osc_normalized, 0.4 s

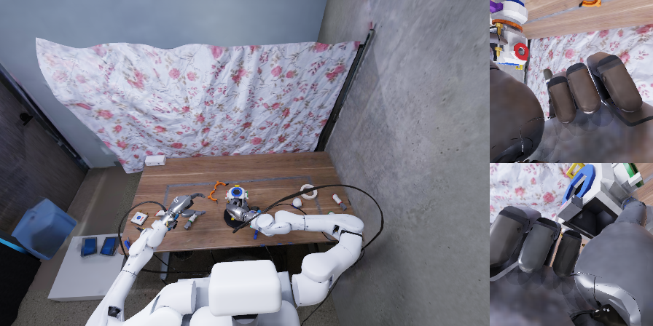R 490 14 248, 96 -5 -27, -5 -100 0, 74, tips -54 -114 238, -58 -204 243, -20 -140 138, -1 -142 133, 16 -149 128. L 456 200 274, 21 -62 -75, 98 10 19, 71, tips -95 123 213, -96 209 218, -43 152 124, -25 150 119, -8 162 111. Camera -118 13 1284, 65 -4 -76, -6 -100 1

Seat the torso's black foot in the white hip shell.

[0.012, -0.005, 0.011, 0.001, 0.006, 0.000, -0.95, -0.018, 0.053, -0.009, -0.020, -0.042, -0.006, 0.000, 0.000, 0.000, 0.000, 0.000, 0.000, 0.000, 0.000, 0.000, 0.000, 0.000, 0.000, 0.000, 0.000, 0.000, -0.56, 0.000, 0.000, 0.000, 0.000, 0.000, 0.000, 0.000, 0.000, 0.000, 0.000, 0.000, 0.000, 0.000, 0.000, 0.000]
